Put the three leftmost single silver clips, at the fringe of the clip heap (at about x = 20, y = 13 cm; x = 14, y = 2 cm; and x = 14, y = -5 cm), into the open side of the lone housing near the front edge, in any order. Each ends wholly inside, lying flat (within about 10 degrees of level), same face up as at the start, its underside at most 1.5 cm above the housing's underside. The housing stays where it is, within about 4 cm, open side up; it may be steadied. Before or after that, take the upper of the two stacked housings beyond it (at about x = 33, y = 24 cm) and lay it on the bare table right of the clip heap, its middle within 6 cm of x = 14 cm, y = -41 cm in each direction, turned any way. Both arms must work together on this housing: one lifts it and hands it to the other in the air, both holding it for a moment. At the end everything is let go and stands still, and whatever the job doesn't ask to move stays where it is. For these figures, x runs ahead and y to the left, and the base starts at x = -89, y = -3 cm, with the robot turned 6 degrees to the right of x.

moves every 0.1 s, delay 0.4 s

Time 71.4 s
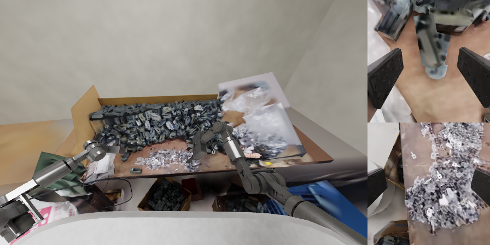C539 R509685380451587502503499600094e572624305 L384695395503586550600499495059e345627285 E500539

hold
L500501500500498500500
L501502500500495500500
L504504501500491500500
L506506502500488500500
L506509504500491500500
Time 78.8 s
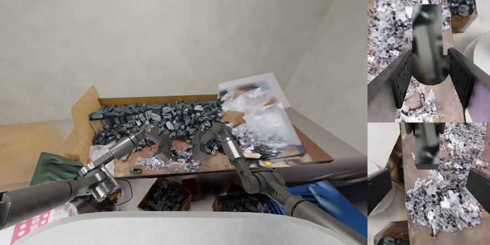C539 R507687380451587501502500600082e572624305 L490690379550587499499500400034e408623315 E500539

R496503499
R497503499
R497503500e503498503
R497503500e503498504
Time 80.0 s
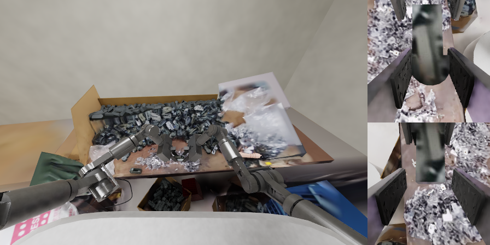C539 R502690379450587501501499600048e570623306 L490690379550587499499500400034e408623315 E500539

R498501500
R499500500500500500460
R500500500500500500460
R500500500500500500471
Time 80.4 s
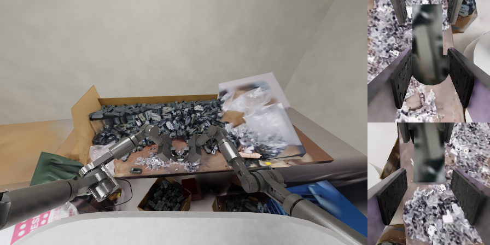C539 R502691380451587501502499600047e570623306 L490690379550587499499500400034e408623315 E500539

R500500500500500500472
R500500500500500500472
hold
hold
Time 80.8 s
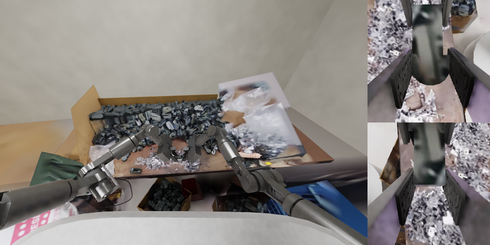C539 R502691380451587501502499600029e570623306 L490690379550587499499500400034e408623315 E500539

hold
hold
hold
L500501500500500500516
L500501500500500500516
L500500500500501500511
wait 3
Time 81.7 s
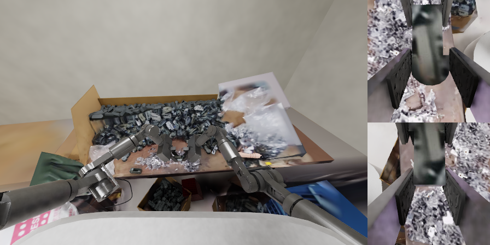C539 R502691380451587501502499600029e570623306 L490690379550587499498500400050e408623315 E500539

L498497500500500500509
L496494500500500500509
L495491500
L493489500
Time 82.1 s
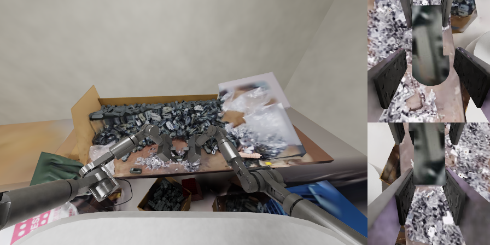C539 R502691380451587501502499600029e570623306 L490690379550587499498500400050e408623315 E500539

L493488500
L493488500
L493488501
L495493501
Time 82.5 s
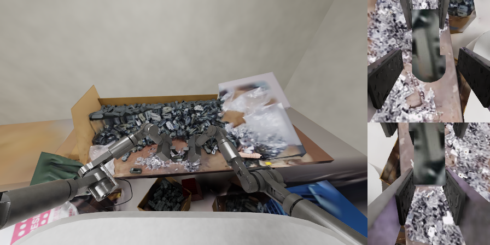C539 R502691380451587501502499600029e570623306 L489687379550586499498500400058e406622315 E500539

L498498500
hold
hold
hold
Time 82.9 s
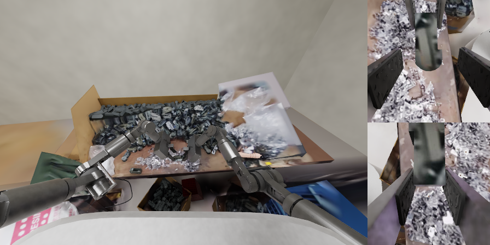C539 R502691380451587501502499600029e570623306 L487682379550587499498500400058e404622316 E500539

R505502502500502500490e503503499
R520506507499508501490e511513493
R540510513499517501490e521524485
R561518514499523501490e530536476
R577521510499526501490e536540468
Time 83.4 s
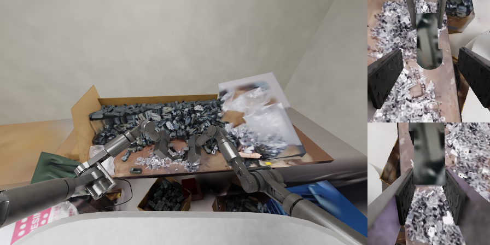C539 R501691380451587502502499600029e571624305 L487682379550586499498500400058e403622316 E500539

R586521504499528500490e539540463
R587519497499527499490e538536460
R580515491500523498490e534530461
R565509489500518498490e527522467
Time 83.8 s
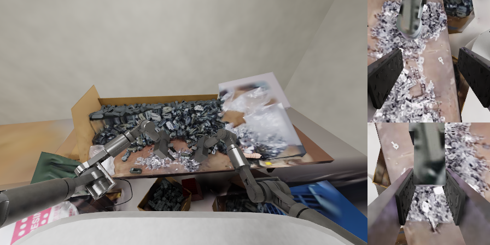C539 R523696385451585517532500595029e581635296 L487682379550586499498500400058e403622316 E500539

R540506491500511499490e517513479
R516503496500504499490e507505491
R503501499
hold
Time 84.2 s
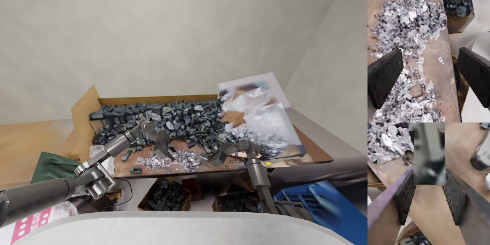C539 R556701383461586532563500578029e593647283 L487682379550586499498500400058e404622316 E500539

hold
hold
R500503499
R500507499
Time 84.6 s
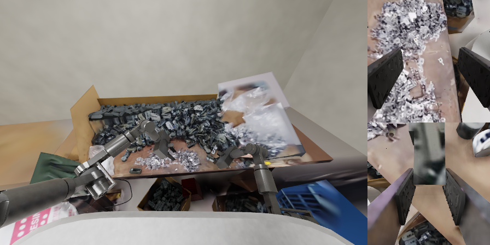C539 R561702382463587533566499575029e597649279 L487682379550586499498500400058e403622316 E500539

R500508500
R500506500
R500505500
R500505500
R500505500
R499505500
R500504500
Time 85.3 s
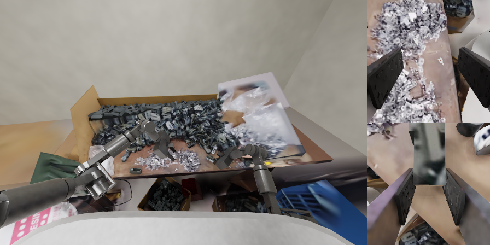C539 R561705382463587533566499575029e597650279 L487682379550586499498500400058e403622316 E500539

R500504500
R500504500
R500504500
R500504500
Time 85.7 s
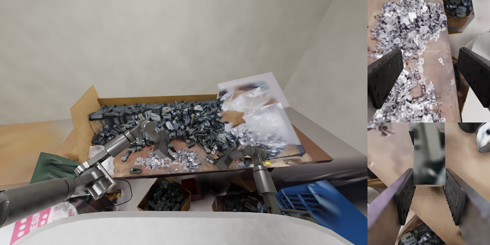C539 R561707382463587533566499575029e597650279 L487682379550586499498500400058e403622316 E500539

R500504500
R500504500
R500504500
R500503500
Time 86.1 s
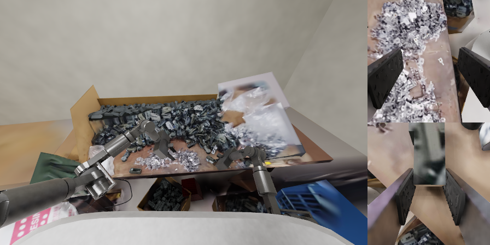C539 R561708382463587533566499575029e597650278 L487682379550586499498500400058e403622316 E500539

R500503500
hold
hold
hold
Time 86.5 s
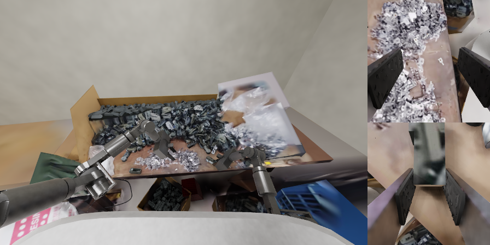C539 R561710382463587533566499575029e597650278 L487682379550586499498500400059e403622316 E500539

hold
R500500500500500500516
R500500500500500500516
R500500500500500500511
hold
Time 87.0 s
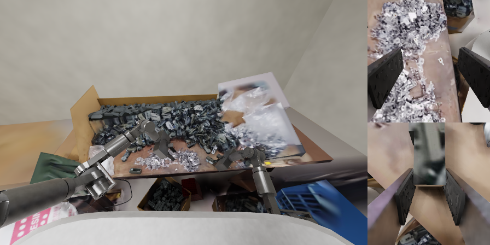C539 R561710382463587533566499575029e597650278 L487682379550586499498500400059e403622316 E500539

hold
hold
R501495499500500500514
R503491498500500500514
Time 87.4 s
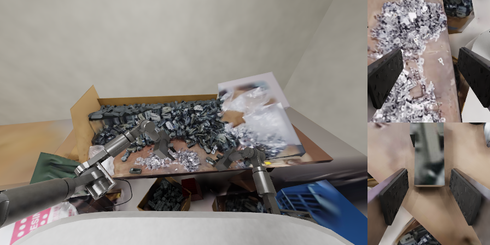C539 R561710382463587533566499575045e597650278 L487682379550586499498500400059e403622316 E500539

R504488497
R504487496
R503487496
R504487497
R504491498
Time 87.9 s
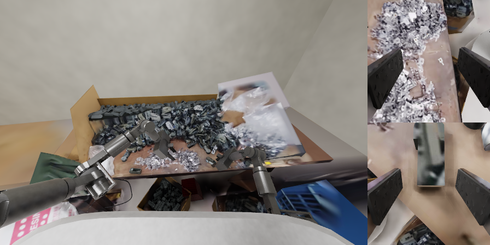C539 R561708382463587533565499576058e597650278 L487682379550586499498500400059e403622316 E500539

R503491497
R503488497
R504487497
R503493498
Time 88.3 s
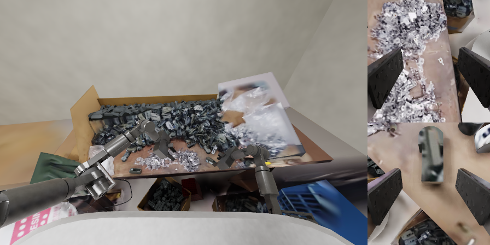C539 R562702380463587533565499576058e598650277 L487682379550586499498500400059e403622316 E500539

hold
hold
hold
hold
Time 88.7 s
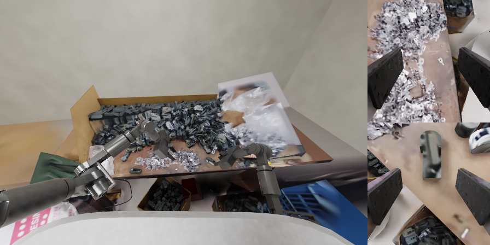C539 R563698379463586534565499576058e598650277 L487682379550586499498500400059e403622316 E500539

hold
hold
hold
hold
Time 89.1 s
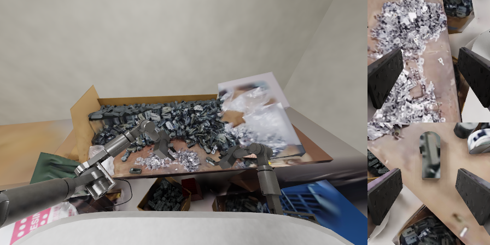C539 R563698379463586534565499576058e598650277 L487682379550586499498500400059e403622316 E500539

hold
hold
hold
hold
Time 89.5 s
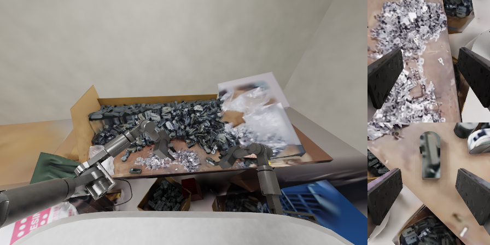C539 R563698379463586534565499576058e599650277 L487682379550586499498500400059e403622316 E500539

hold
hold
hold
hold
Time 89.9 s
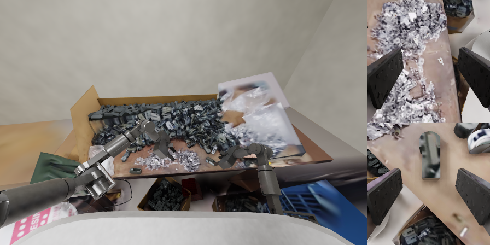C539 R563698379463586534565499576058e599650277 L487682379550586499498500400059e403622316 E500539

done
